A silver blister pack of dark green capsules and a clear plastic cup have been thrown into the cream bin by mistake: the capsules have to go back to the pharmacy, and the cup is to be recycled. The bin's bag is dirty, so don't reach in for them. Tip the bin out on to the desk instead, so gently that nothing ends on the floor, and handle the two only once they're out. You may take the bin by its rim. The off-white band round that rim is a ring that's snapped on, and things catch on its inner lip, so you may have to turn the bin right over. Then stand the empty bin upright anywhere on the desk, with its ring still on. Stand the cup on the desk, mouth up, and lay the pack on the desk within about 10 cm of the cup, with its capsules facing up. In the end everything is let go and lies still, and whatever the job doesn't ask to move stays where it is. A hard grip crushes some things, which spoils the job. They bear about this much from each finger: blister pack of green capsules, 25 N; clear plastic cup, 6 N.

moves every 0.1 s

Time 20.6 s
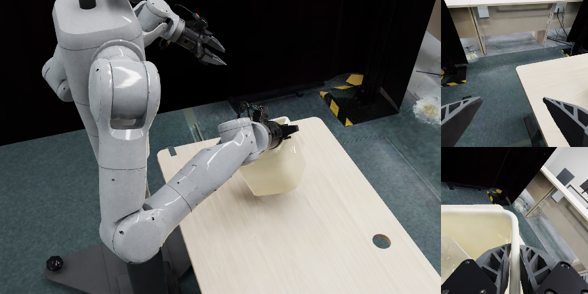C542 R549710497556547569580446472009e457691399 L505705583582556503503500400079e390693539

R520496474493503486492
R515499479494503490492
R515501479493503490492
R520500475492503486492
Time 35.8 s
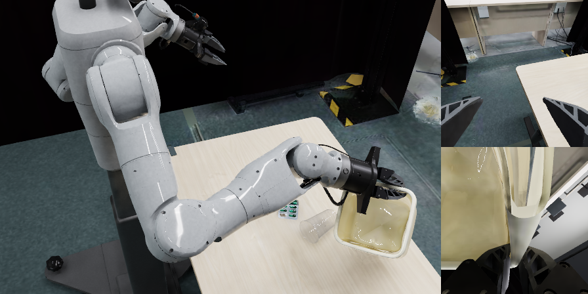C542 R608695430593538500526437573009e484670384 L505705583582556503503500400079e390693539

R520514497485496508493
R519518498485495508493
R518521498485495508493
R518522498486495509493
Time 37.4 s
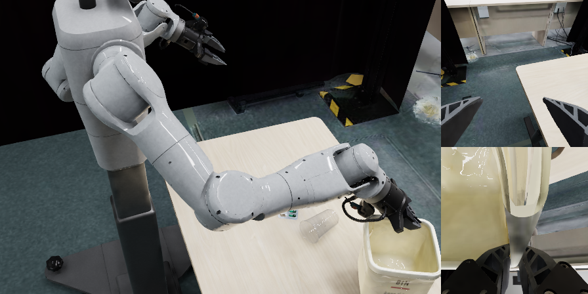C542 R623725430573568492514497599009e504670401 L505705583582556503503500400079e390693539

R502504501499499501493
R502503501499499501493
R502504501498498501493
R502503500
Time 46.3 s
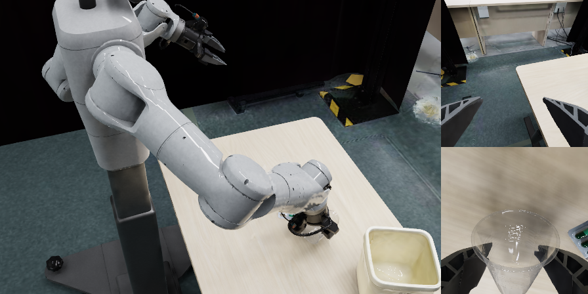C542 R571763457526594521437500577060e508656396 L505705583582556503503500400079e390693539

R498486500
R502480500
R504478500
R503486500
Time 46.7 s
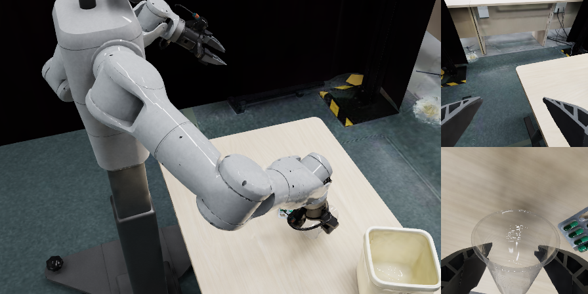C542 R570757457525594521437500577060e508654393 L505705583582556503503500400079e390693539

R503494500
R502498500
R502498500
R502498500
R502498500
R502498500
R501499500
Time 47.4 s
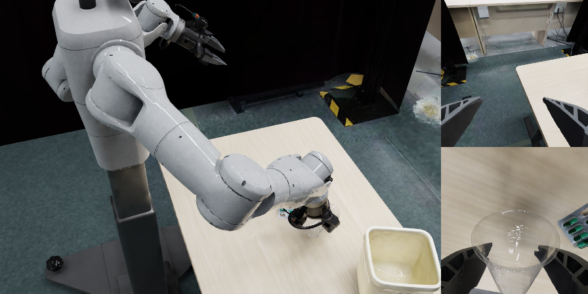C542 R571756457526594521437500577060e508653393 L505705583582556503503500400079e390693539

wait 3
R499496501501502502500
R498493502501504504500
R496487504502507508500
R493482506504510511500
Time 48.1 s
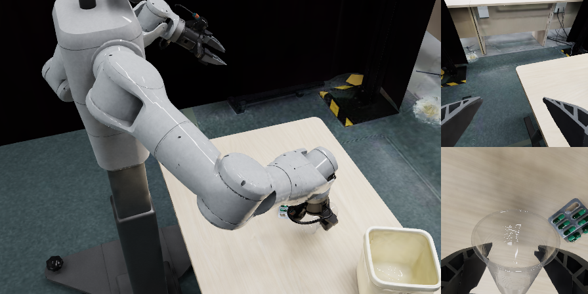C542 R568752458518596522444492583060e508653393 L505705583582556503503500400079e390693539

R494478507504511511500
R494478506504512512500
R494477507504512513500e506488502
R495477506504512512500e507486502
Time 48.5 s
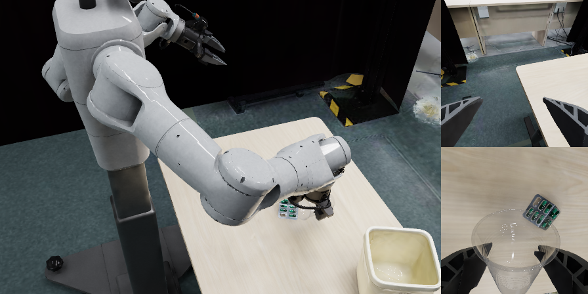C542 R564743461503597526463477590060e509650393 L505705583582556503503500400079e390693539

R495480505503512512500
R493484505503512512500
R491491506503512512500
R489496508504512513500
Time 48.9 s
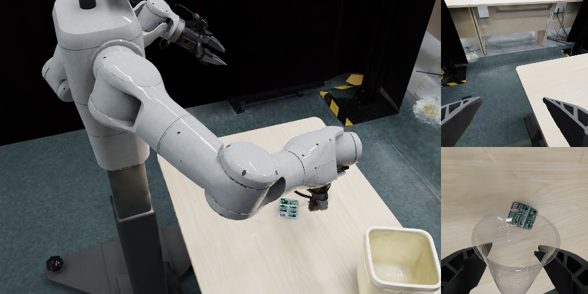C542 R560737464490594532485467593060e511647394 L505705583582556503503500400079e390693539

R488500508503512513500
R488501508503512513500e506495505
R487501508503512513500e505495505
R489501506503512513500
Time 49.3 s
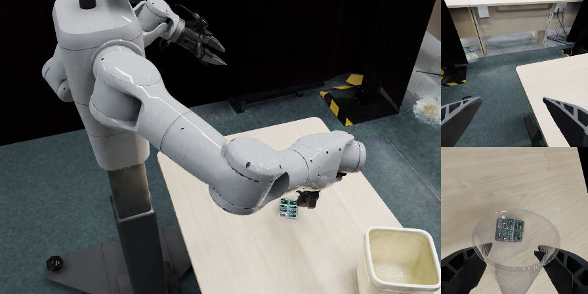C542 R554737468478589540509461592060e512646396 L505705583582556503503500400079e390693539

R488501507503512513500
R487502507503513513500
R486503508503512513500
R486504507503512513500
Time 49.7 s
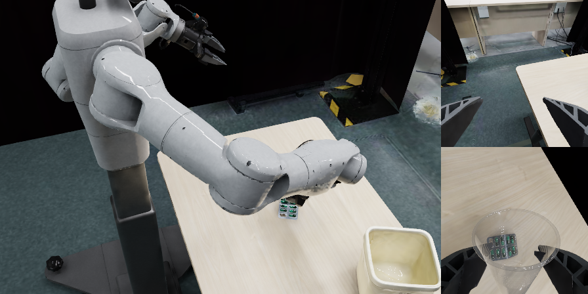C542 R549736472470581550534460585060e513647396 L505705583582556503503500400079e390693539

R485504508503512514500
R484504507503512514500
R485504507503512513500
R485503506503512514500
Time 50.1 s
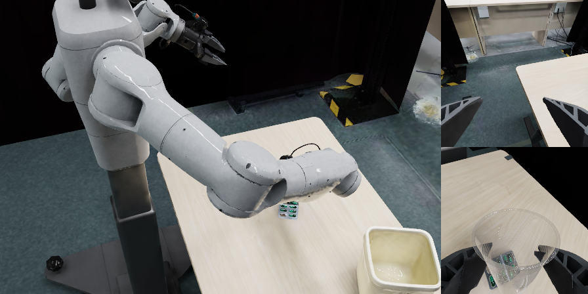C542 R543736477464571561556464575060e512649396 L505705583582556503503500400079e390693539

R484504506503512514500
R485504506503513514500
R485507506503512514500
R486510506503512513500
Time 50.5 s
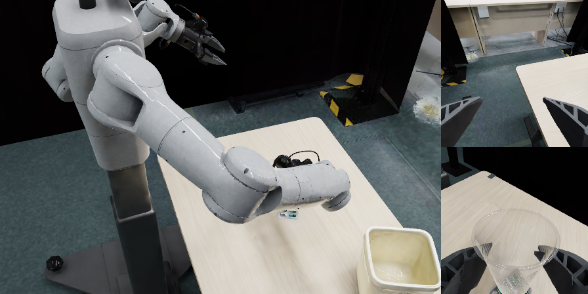C542 R538736480463561570572472563060e510651395 L505705583582556503503500400079e390693539

R488516505503512514500
R489520504503512514500
R489523503502512514500
R489522504503512514500
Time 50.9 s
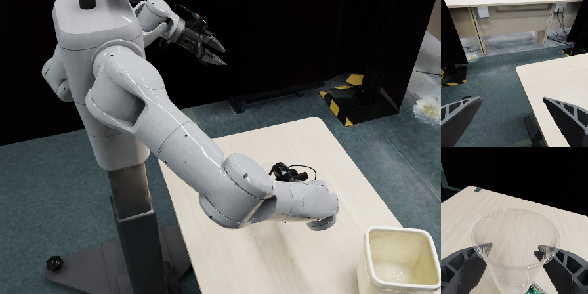C542 R535742483466549581588486545060e509657396 L505705583582556503503500400079e390693539

R490522503502510512500
R491520502502508509500
R494515501501506507500
R496513500500504505500
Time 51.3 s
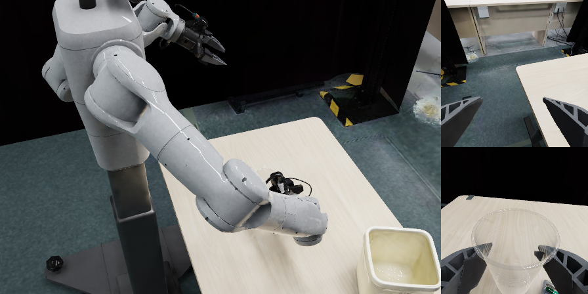C542 R532748484470542586594496535060e507662398 L505705583582556503503500400079e390693539

R497511500500503503500
R497509500
R498508500500501502500
R499507500501502502500
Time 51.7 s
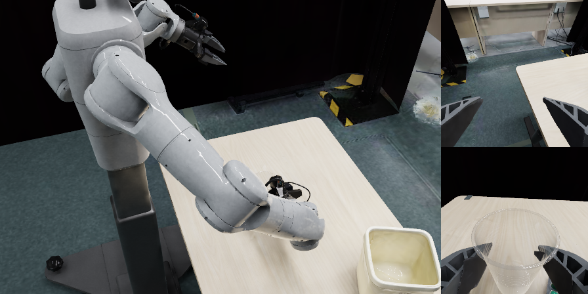C542 R532751484471541587595498532060e507664400 L505705583582556503503500400079e390693539

R499505500
R499505499
R500506500500501501500
R500506500
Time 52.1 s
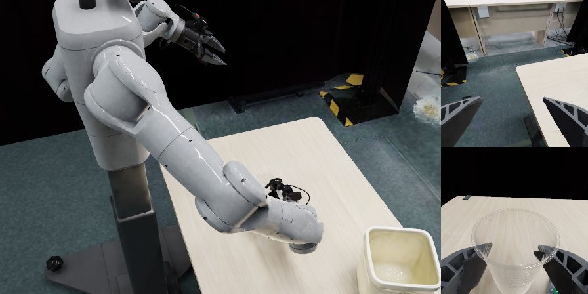C542 R532753484472540587595499531060e507665400 L505705583582556503503500400079e390693539

R499504500
hold
hold
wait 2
R500500500500500500520
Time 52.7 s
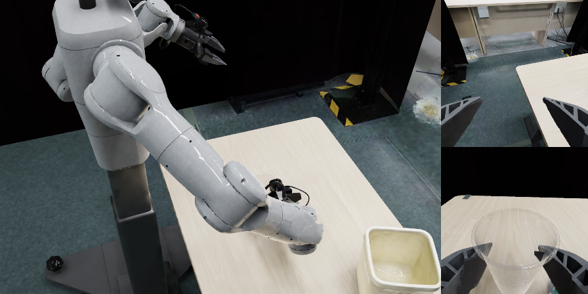C542 R532753484472540587595500531064e507666401 L505705583582556503503500400079e390693539

R500500499500500500520
R501499494500500500511
R502498488
R507492477
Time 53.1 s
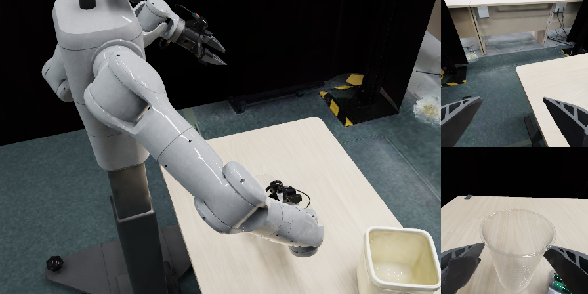C542 R532753482471540587595500531079e507666400 L505705583582556503503500400079e390693539

R510487470
R513476469
R513467471
R510468479
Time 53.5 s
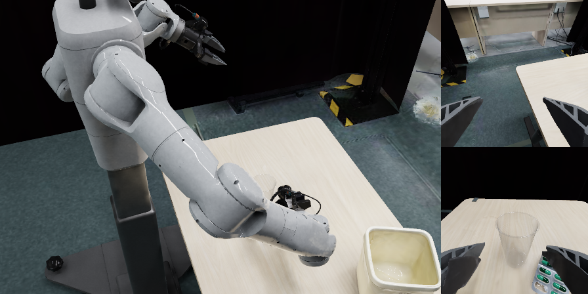C542 R536743469472540587595500531079e505659393 L505705583582556503503500400079e390693539

R507473485
R503485494
R503494498
hold
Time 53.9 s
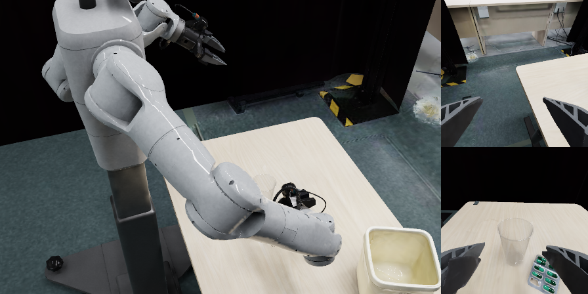C542 R537738466472540587595500531079e503655389 L505705583582556503503500400079e390693539

hold
hold
hold
hold
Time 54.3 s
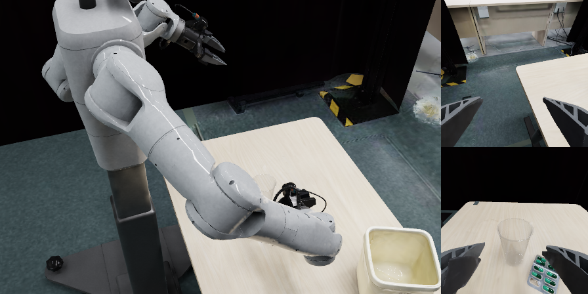C542 R537738466472540587595500531079e504655389 L505705583582556503503500400079e390693539

hold
hold
hold
hold
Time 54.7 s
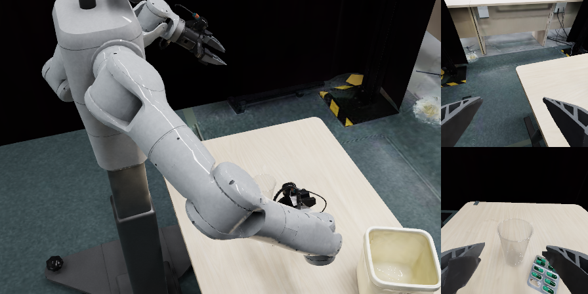C542 R537738466472540587595500531079e504655389 L505705583582556503503500400079e390693539

hold
hold
hold
hold
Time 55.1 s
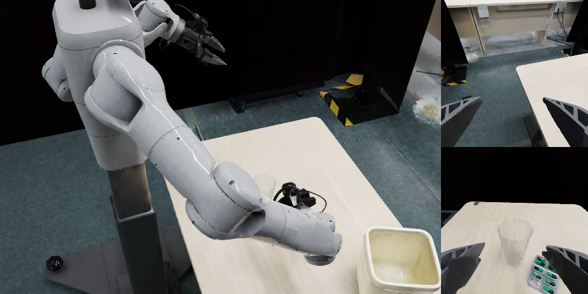C542 R537738466472540587595500531079e504655389 L505705583582556503503500400079e390693539

done
